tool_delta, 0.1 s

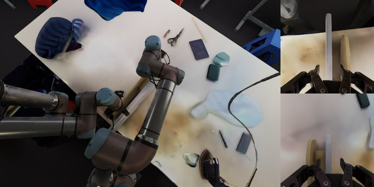R 115 787 305, 17 97 -14, 72 -22 -66, 63. L -109 815 54, 16 98 -14, -72 21 66, 64. Camera 974, 0 98 21, 100 0 0

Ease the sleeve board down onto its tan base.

R499499503500499500501 L499500500500500500499
